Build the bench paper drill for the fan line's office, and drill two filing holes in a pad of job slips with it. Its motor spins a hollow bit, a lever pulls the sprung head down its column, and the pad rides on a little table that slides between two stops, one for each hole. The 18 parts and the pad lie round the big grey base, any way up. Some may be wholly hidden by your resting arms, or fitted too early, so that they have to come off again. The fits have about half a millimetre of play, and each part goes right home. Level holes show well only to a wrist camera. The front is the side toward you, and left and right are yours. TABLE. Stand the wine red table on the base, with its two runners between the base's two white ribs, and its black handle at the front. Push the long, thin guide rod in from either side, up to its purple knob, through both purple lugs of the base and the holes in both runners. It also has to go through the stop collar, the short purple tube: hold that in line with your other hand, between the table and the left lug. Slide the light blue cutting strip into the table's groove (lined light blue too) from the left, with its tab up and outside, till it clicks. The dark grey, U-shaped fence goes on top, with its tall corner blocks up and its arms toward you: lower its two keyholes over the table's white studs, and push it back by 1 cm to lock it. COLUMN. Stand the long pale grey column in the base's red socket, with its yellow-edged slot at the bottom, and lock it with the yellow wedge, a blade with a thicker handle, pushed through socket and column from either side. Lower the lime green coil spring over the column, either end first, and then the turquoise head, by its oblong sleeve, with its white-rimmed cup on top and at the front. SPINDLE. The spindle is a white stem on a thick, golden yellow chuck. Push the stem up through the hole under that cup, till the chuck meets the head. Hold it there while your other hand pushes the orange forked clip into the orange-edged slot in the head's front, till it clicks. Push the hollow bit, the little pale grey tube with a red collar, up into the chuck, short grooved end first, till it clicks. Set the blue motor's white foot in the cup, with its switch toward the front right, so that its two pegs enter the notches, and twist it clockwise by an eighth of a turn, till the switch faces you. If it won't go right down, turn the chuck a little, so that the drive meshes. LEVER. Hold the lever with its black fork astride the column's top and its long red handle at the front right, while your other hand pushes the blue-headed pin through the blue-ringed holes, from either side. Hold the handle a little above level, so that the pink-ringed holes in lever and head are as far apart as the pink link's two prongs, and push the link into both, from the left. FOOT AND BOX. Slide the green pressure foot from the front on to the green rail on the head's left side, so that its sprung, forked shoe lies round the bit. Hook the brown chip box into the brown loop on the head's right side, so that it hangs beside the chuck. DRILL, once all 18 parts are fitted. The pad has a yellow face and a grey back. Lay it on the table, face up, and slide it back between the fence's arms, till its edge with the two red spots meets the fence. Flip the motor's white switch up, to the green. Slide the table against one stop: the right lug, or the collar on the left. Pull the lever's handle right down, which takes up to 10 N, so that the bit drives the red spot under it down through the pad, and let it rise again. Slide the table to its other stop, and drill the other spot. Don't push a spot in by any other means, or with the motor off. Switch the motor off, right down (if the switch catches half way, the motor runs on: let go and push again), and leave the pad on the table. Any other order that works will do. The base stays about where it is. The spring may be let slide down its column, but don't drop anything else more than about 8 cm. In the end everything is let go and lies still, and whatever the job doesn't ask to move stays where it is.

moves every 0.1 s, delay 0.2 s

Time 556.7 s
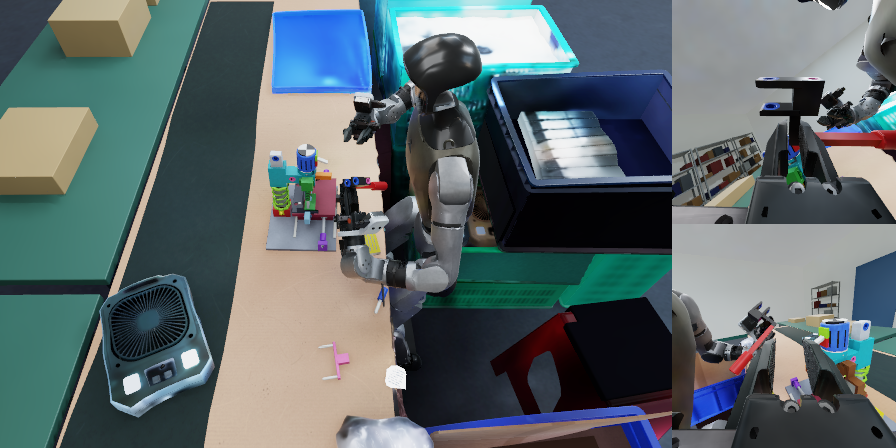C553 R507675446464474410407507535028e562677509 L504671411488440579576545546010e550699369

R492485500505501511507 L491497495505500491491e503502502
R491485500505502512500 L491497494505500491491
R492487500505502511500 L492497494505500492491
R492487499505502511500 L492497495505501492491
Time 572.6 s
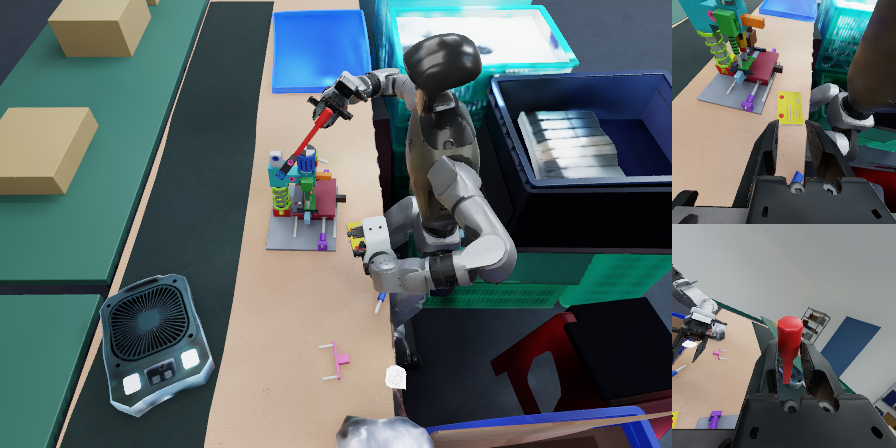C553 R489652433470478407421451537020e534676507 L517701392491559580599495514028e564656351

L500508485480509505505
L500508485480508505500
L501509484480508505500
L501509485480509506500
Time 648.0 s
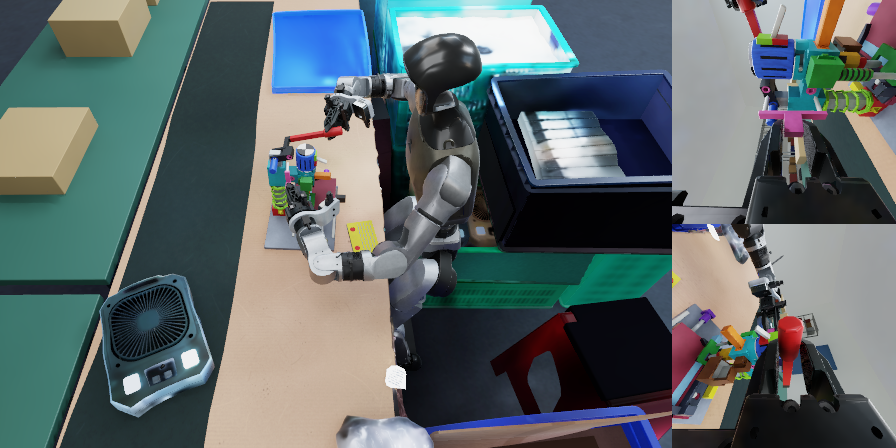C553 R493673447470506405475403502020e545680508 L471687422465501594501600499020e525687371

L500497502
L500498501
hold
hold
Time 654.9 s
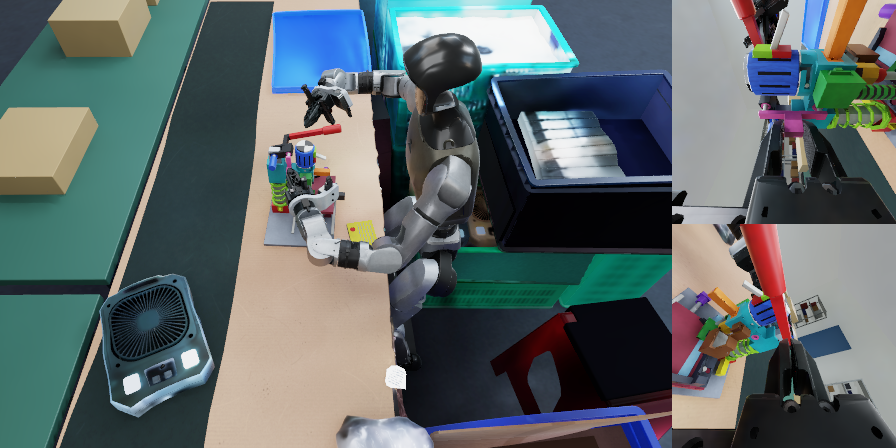C553 R478676459460508409458410510000e538678507 L471686433466501594500600499019e524690375

R489507497500502496500
R492506497501502496500
R493505497500501497500
R493504496
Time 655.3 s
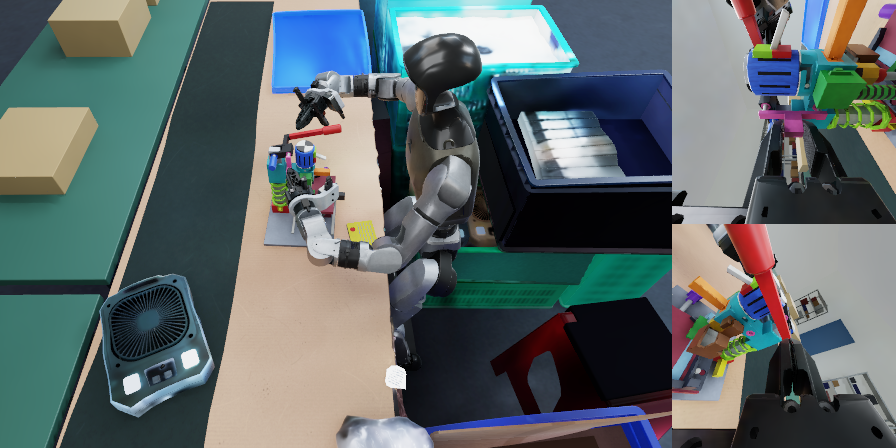C553 R474678459458509410453413513000e535679506 L471686433466501594500600499019e524690375

R493503497500501498500
R494504497
R496504497
R498502497
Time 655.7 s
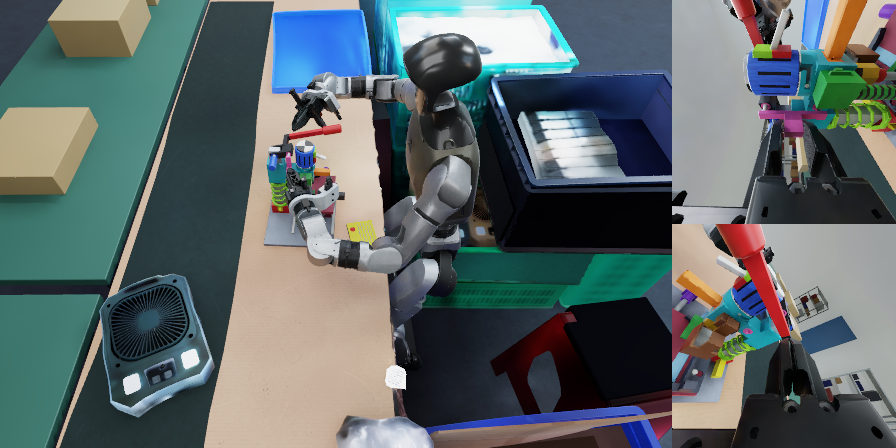C553 R472679459457509410451414515000e534679505 L471686433466501594500600499019e524690375

R499503497
R499502497
R500502497
R500502497
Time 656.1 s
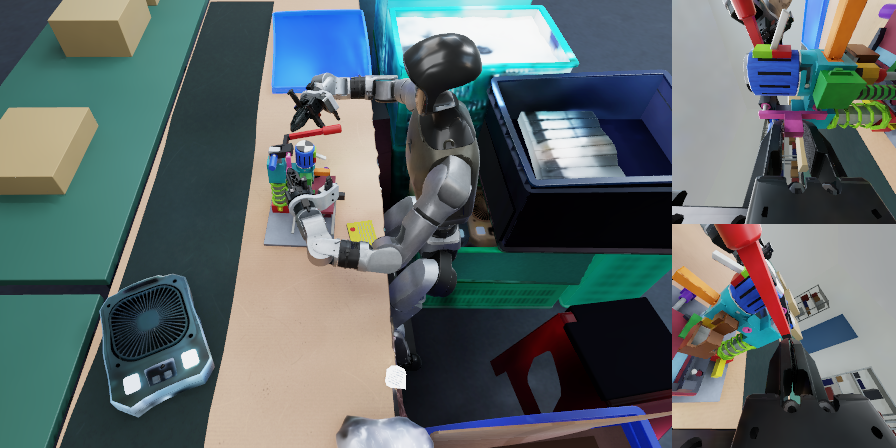C553 R471679458456509410451414515000e533679505 L471686433466501594500600499019e524690375

R500501498
hold
hold
hold
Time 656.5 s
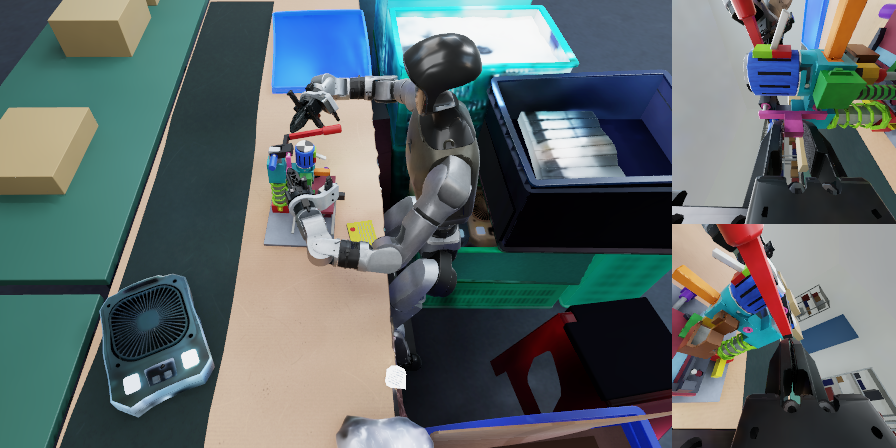C553 R471679458457510410451414514000e533679505 L471686433466501594500600499019e524690375

R501500496
R501500494 L500500501
R501499492 L501500501
R500500494 L501500501
R501501495500499499500 L501500502
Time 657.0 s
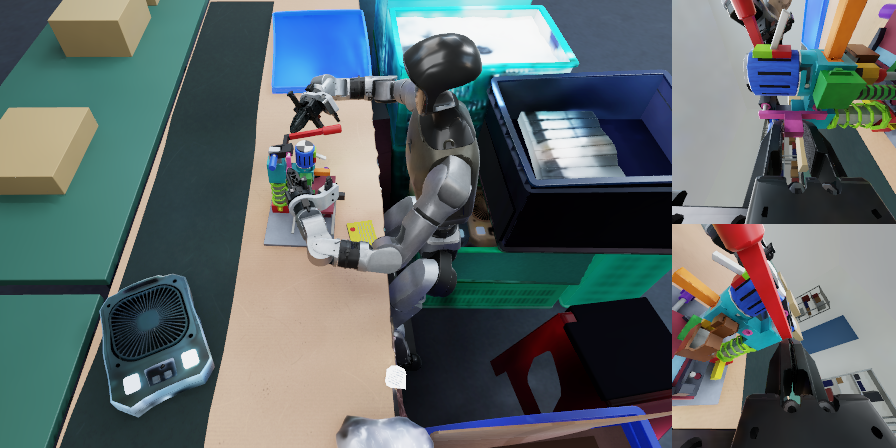C553 R471679456457510410451414514000e533679505 L471686433466501594500600499019e524690375

R501501494 L501499502
R502501492 L501499503
R503501491 L502498503
R503501490 L502498504
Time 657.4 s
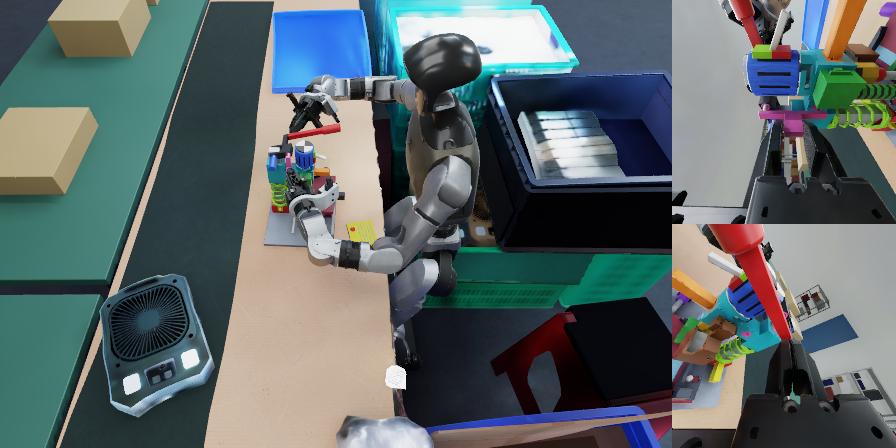C553 R471678456456510411451414515000e533679505 L471686433465501594500600499020e524690375

R504502490500497500500 L503498504501502500490
R504502488500497501500 L504498505501503500490
R505502487500496500500 L504499505501503500490
R505502486500496500500 L505499506500503500490
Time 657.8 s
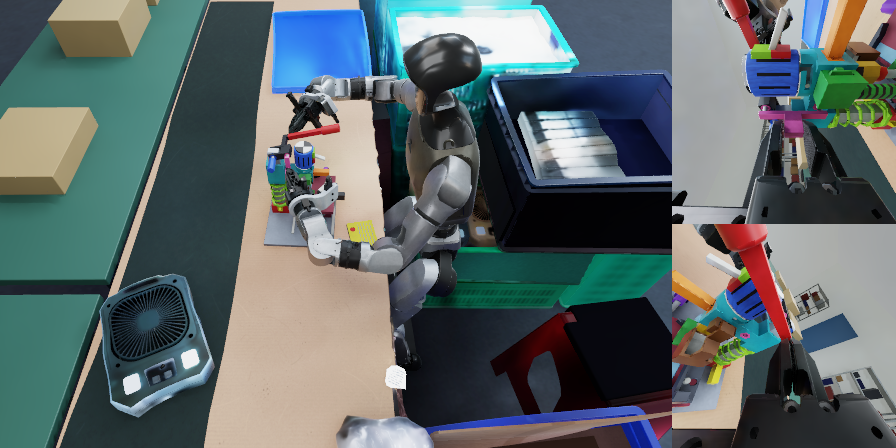C553 R470678455456509411451414515000e533679505 L471686432464501593500600499020e524690375

R505502486500496500500 L506499507500504500490
R505501487499496501500 L507499508500504501490
R506501487499495501500 L508498509501505501490
R507501488500495501500 L508499509501505501490
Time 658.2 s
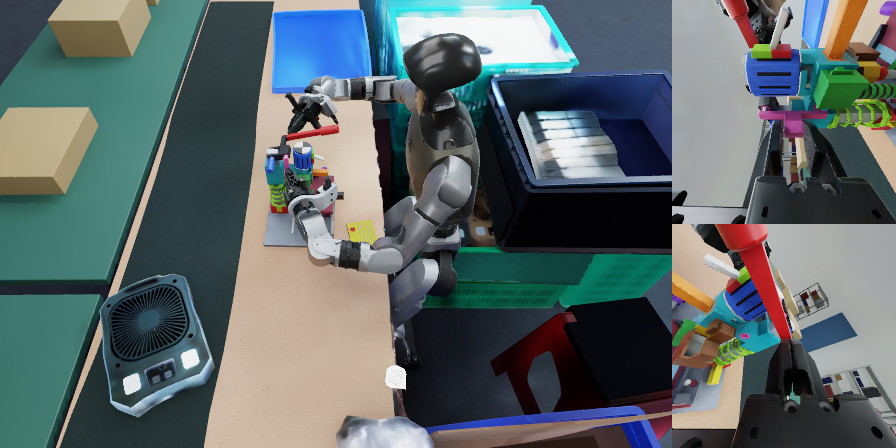C553 R470678454454510411452414516000e533680505 L470686432464501593500600499019e524690375

R507501489500495501500 L508499509501505501490
R507501489500495501500 L508499509501505501490
R507500488499495500500 L508498509500505500490
R507501488499495500500 L508498509500505500490
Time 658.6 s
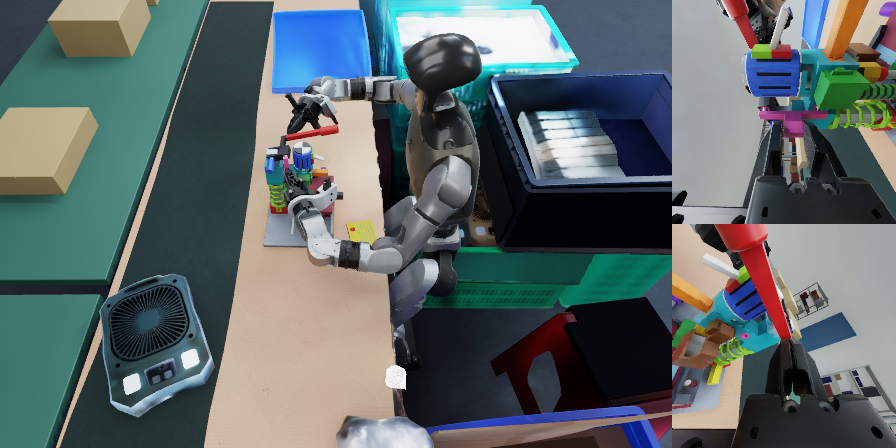C553 R469678454454509412452414516000e533680504 L470686432464501593500600499019e524690375

R507501488499495501500 L508498508501505500490
R508501489500495501500 L508498508501504501490
R508500489500495501500 L508498508501504501490
R508501489500495500500 L508498508501504501490
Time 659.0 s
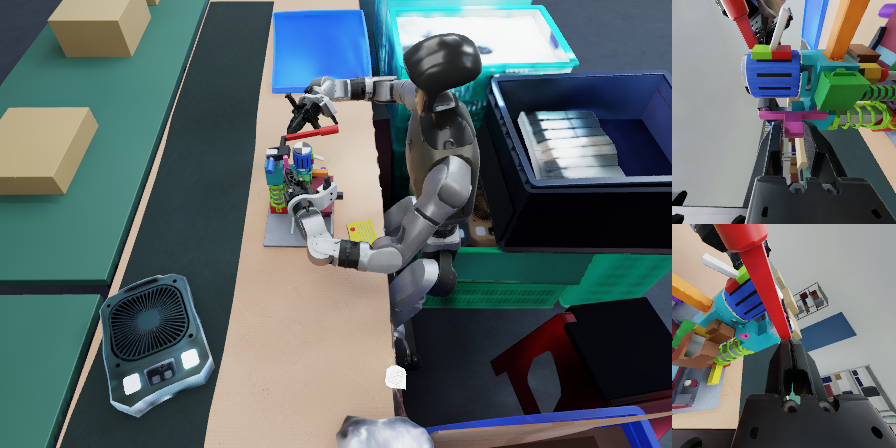C553 R469678454454509412452414516000e533680504 L470686433464501593500600499019e524690375

R508501489499495501500 L508498508501505501490
R508501489499495501500 L508499508501505501490
R508501489499494501500 L508499508501505501490
R508501489500494501500 L508499508500505501490
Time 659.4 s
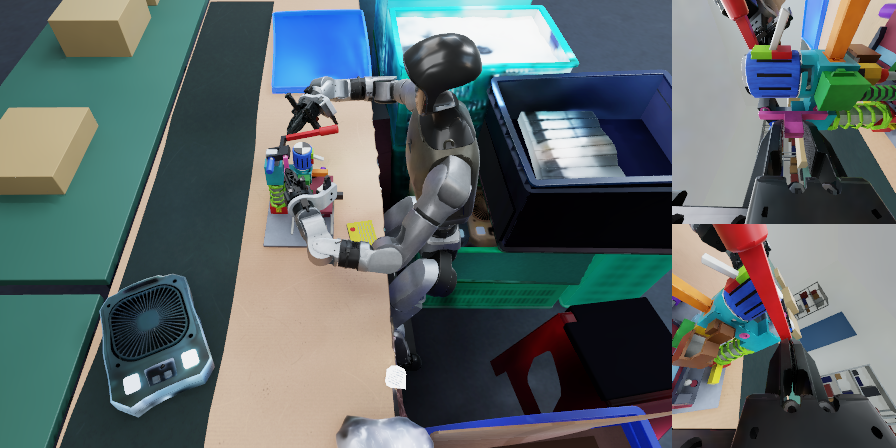C553 R469678454454509412452414516000e533680504 L470686432464501593500600499019e524690375

R508500489500495501500 L508498507500504501490
R507500490500495501500 L508498507500504501490
R508500489500495500500 L508497507500504501490
R508501489500495501500 L507497507501504501490
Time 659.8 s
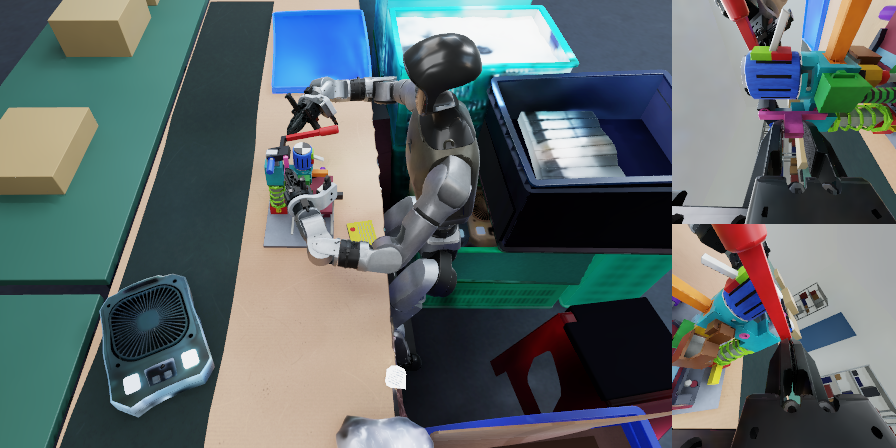C553 R469678454454509412452414516000e532680504 L470686433464501593500600499019e524690376

R508500489499495501500 L507497506501504501490
R508501489500494501500 L507498506501504501490
R508501489499494501500 L508498506500504501490
R508500489499495501500 L507498506500504501490
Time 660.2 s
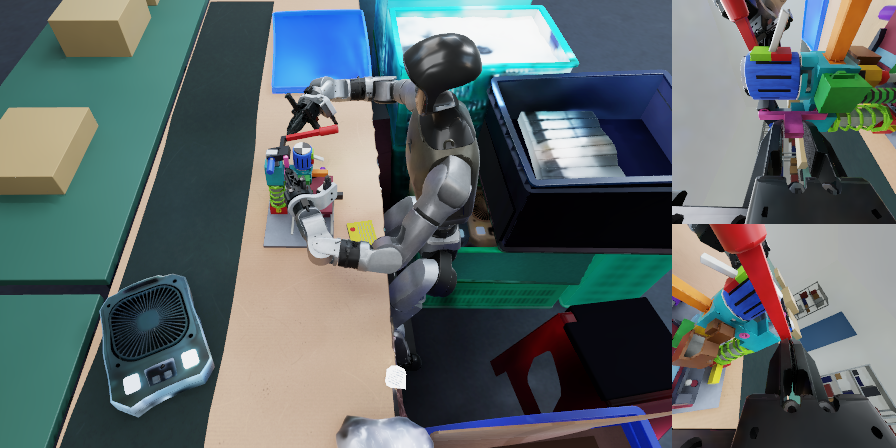C553 R469678454454510412452414516000e532680504 L470686433464501593500600499019e524690376

R508500489499495501500 L507498506500504501490
R508501489500495501500 L507498506501504501490
R508501489500494501500 L507498506501504501490
R508501489500494501500 L507498507501504501490
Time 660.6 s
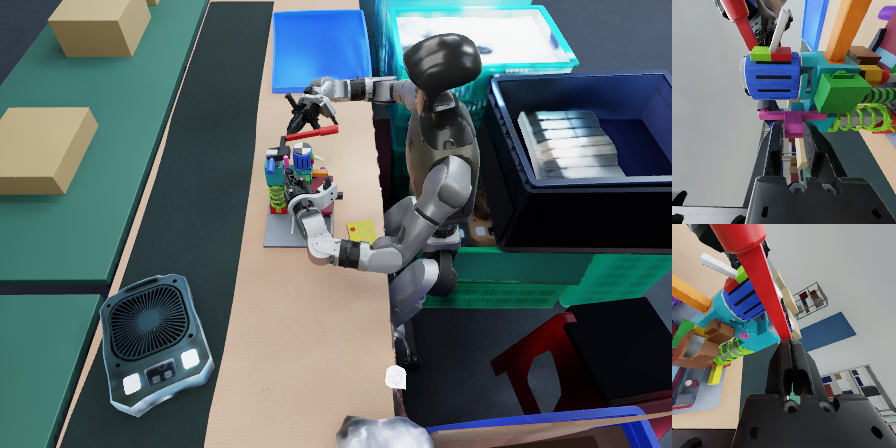C553 R469678454454509412452414516000e532680504 L470686433464501593500600499019e524690375

R507500491500495501500 L506498505500504501490
R506500493500496500500 L506498503500503500490
R506501494500497500500 L505499501
R505502496 L504498500
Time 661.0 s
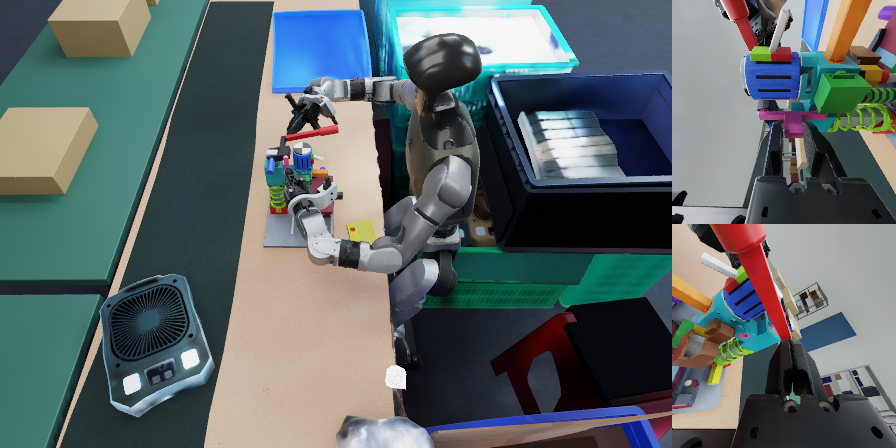C553 R469678454454509412452414516000e532680504 L470686433464501593500600499019e524690376

R505503497 L503499499500502500490
R504503496 L503498500
R504503496 L503498501
R504502496 L503498501
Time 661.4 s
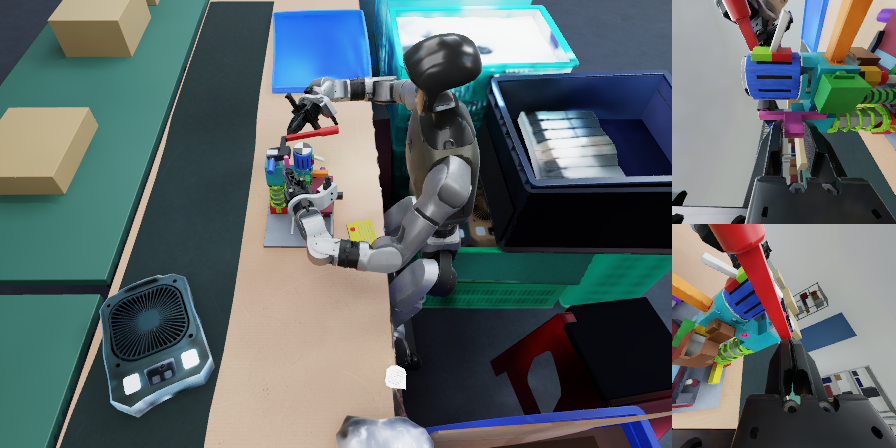C553 R469678454455509411452414515000e532680504 L470686433465502594501600499019e524690376

R504502496 L503498501
R504502496 L503498501
R504502496 L503498501
R504502496 L503498501
R504502496 L503498501
R504502496 L503498501
R504502496 L503498501
R504502496 L503498501
R504502496 L503498501
R504502496 L503498501
R504502496 L502499501501501501490
R504502496 L500500500500500500490
R504502496 L500499500500500500514
R504502496 L500500500500500500511
R504502496 L499499500501499500508
